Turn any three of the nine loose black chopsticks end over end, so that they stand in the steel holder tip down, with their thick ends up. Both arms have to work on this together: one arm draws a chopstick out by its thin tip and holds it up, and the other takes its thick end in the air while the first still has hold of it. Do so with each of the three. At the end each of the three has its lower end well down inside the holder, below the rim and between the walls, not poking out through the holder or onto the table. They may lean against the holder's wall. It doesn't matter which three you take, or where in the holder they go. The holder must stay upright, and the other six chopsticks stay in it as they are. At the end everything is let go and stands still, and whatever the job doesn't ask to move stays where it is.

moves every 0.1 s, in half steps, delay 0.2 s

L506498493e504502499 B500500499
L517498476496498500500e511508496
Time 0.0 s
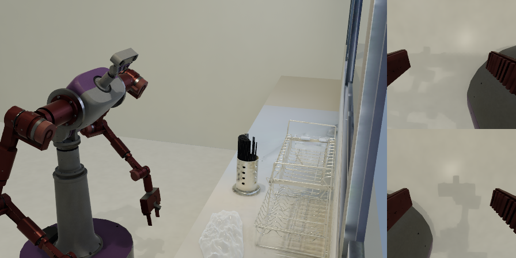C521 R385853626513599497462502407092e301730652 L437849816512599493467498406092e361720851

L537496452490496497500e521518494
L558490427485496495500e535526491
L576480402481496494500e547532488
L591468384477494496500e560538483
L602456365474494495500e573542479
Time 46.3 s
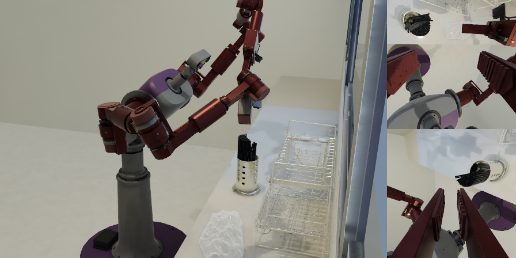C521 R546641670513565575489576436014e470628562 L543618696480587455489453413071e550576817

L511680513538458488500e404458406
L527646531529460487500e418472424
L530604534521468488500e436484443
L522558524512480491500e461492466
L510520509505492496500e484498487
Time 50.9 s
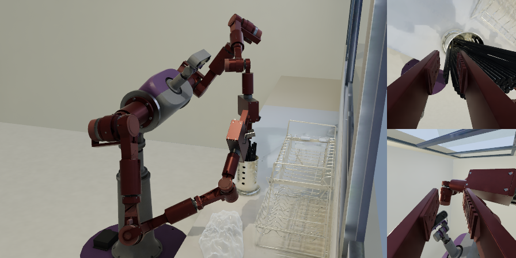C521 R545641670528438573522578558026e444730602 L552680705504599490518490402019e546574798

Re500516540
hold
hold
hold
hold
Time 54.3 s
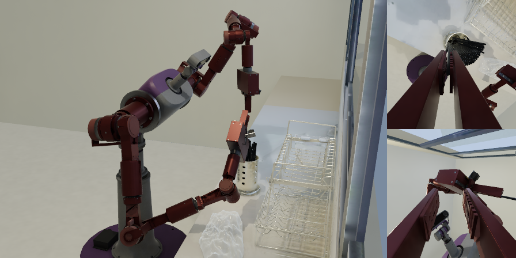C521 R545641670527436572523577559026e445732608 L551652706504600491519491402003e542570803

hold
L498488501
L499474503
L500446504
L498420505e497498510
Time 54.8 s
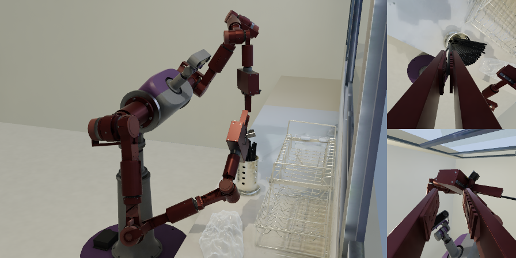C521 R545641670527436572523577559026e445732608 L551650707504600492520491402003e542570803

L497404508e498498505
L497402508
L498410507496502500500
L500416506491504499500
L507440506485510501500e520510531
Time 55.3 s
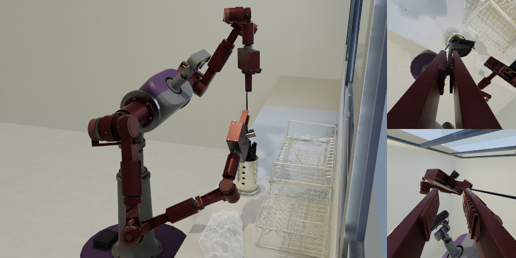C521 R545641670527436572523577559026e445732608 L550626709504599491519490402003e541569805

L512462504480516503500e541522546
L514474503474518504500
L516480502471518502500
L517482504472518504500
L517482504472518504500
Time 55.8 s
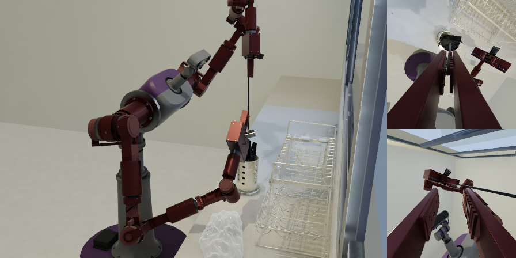C521 R545641670527436572523577559026e445732608 L553614710500596471505471405003e546573816

L517480504472518504500
L517482504474520504500
L517482504474518504500
L515482505472518504500e542558544
L517482506472518504500e544562541
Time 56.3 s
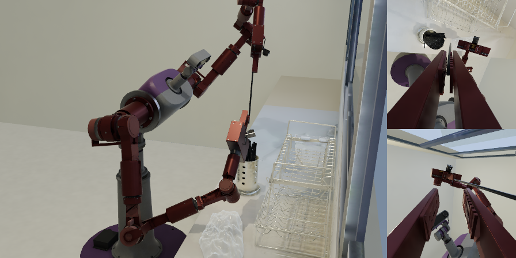C521 R545641670527436572523577559026e445732608 L557609710489585448490447416003e556583831

L517482504472518504500
L516482502474518504500
L515484505475518503500
L510490505482512503500
L507494502488506502500
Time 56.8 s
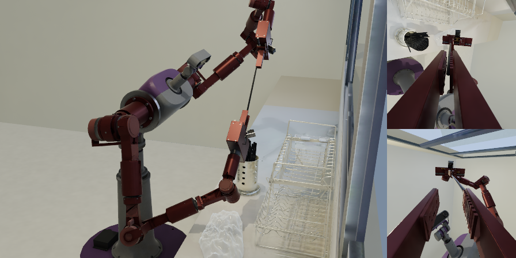C521 R545641670527436572523577559026e445732608 L561605711476569432477427435003e565596840

L504496500
Le507510495
Le506506493
hold
hold
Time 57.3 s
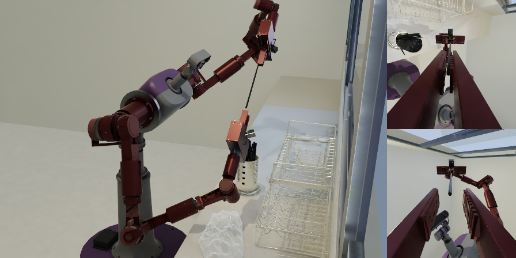C521 R545641670527436572523577559026e445732608 L562603712473564428476423440003e567602842

hold
R501496504
R502492510
R505484518
R507478525
R508474527e522500517
R508474527501500502500e521498516
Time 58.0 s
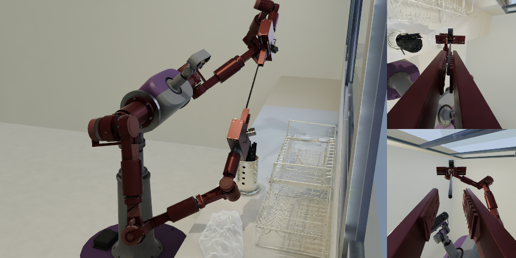C521 R546639672528437572523577559026e447732609 L562603712473564428477423440003e568602842

R505480519
R504488511
R502494506
hold
hold
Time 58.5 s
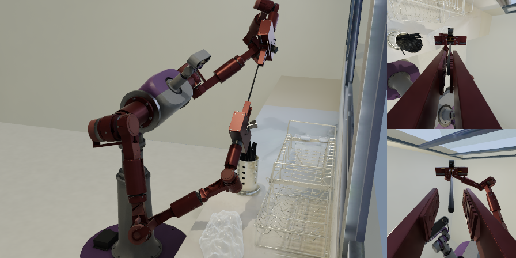C521 R548634677529437572523577559026e450732611 L562603712473564428476423440003e568602842

hold
R500500500500500500495
R500500500500500500495
R500500500500500500495
R500500500500500500495
R500500500500500500495
R500500500500500500495
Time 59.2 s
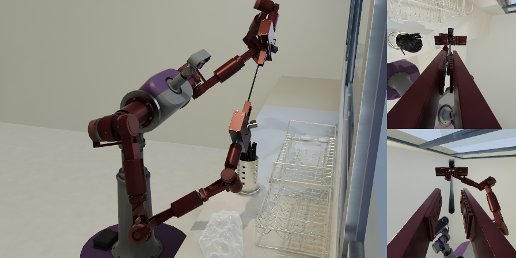C521 R548634677529437572523577559020e451732611 L562603712473564428476423440003e568602842

R500500500500500500495
R500500500500500500495
R500500500500500500495
R500500500500500500495
R500500500500500500495
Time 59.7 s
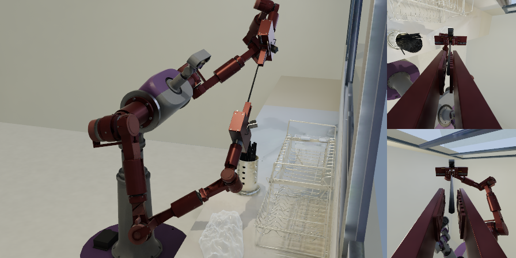C521 R548634677529437572523577559012e451732611 L562603712473564428476423440003e568602842

R500500500500500500495
R500500500500500500495
hold
hold
R500500500500500500508
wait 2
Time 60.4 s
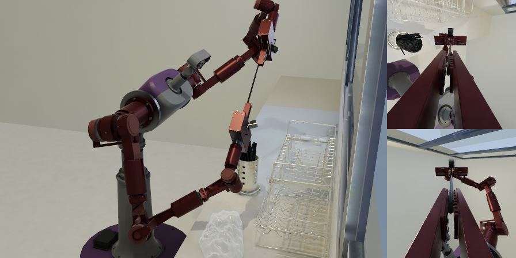C521 R548634677529437572523577559005e451732611 L562603712473564428477423440003e568602842

hold
hold
L500500500500500500540
L500500500500500500540
L504490509502500499540
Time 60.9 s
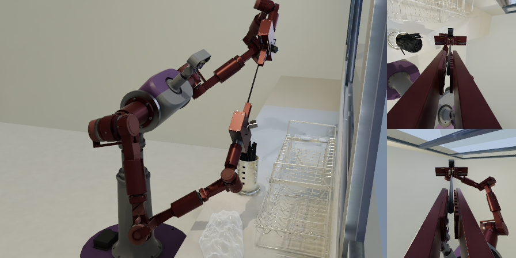C521 R548634677529437572523577559005e451732611 L562603712473564428477423440024e567602842

L508478521502500499528
L511458534500500500513
L515444544e497496503
L519432549e497492497
L519426550
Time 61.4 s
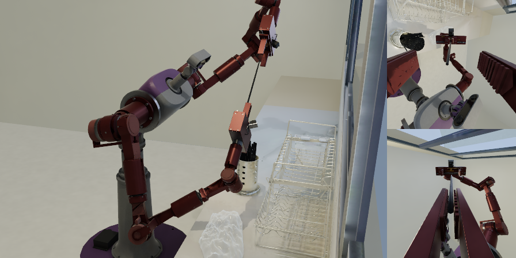C521 R548634677529437572523577559005e451732611 L564597717473565429476424440071e566600842

L515442539
L511458528
L505480513
L499494503
hold
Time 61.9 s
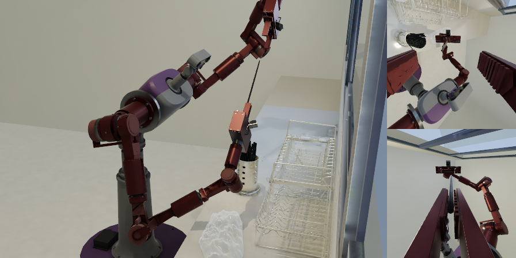C521 R548634677529437572523577559005e451731610 L569582728473564428477423440071e564597841

hold
R501498504492500501500
R502496506486500503500
R503492507476498505500
R504488509466496506500
R504488509464496507500
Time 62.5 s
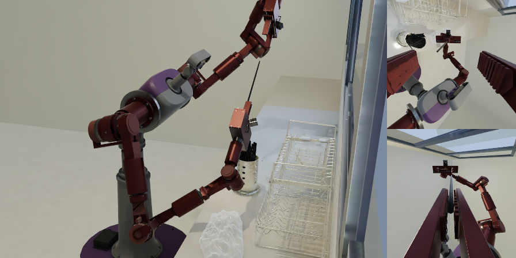C521 R548633679529445578519583552005e454726602 L568582728473564428477424440071e564596841

R504486511464496507500
R504488511462498506500
R505488509464498505500
R505488509464496507500
R504486509462496506500e539382438
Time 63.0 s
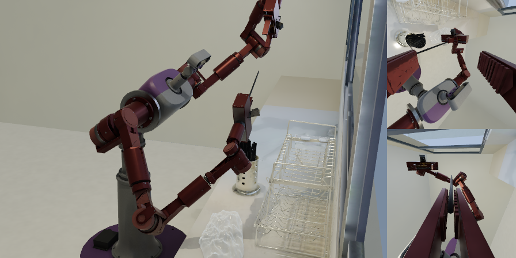C521 R549629681529476593511597522005e464703579 L568582728473564428477424440071e564596841

R503482507464496505500e537380450
R505484509464496507500
R505486509464498505500
R504486509464496505500
R504486509464496507500
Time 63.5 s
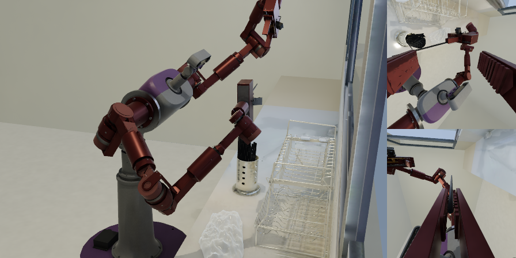C521 R551627684526511596503599488006e474674568 L568582728473564428477424440071e564596841

R504484511464496507500
R504486509464496507500
R504486509464496507500
R504482511464496505500
R502484512464496507500e533396543
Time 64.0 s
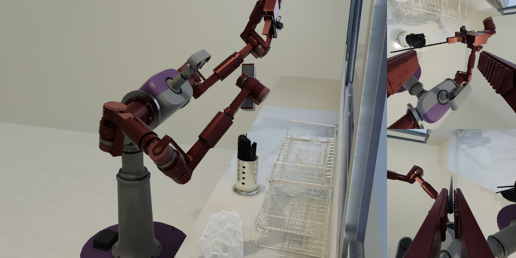C521 R552624685522541588496591458006e484650571 L568582728473564428477424440071e564596841

R504482509464496507500e529396549
R504484509464494507500
R502486512464496507500
R502486512464496507500
R502486512464494507500
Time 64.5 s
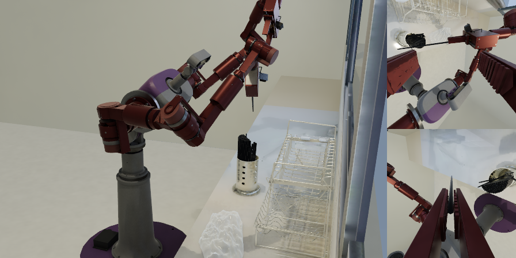C521 R553621687513572568492569428006e494623586 L568582728473564428477424440071e564596841

R505486509465496509500
R502488510474496506500
R499492509482498503500
R500496504492500501500
hold
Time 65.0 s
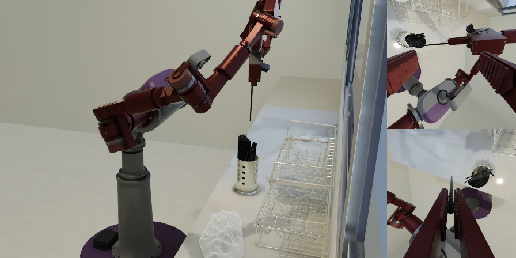C521 R554618690506588547491547412006e498606603 L568582728473564428477423440071e564596841

hold
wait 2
R500502500496496500509
R499500503491492499500
R500498504484486498500
R500500506477482496500
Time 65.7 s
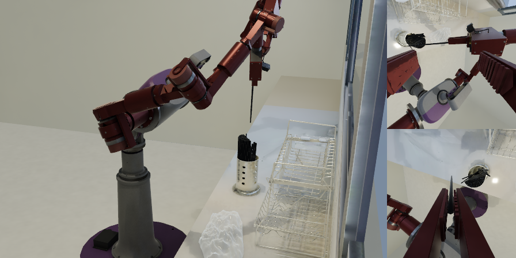C521 R554618689505590543493543410006e499603608 L568582728473564428477423440071e564596841

R499500509474480495500
R499498509473478495500
R501498508473478495500
R499498509472478494500
R498508507474480495500e485466555
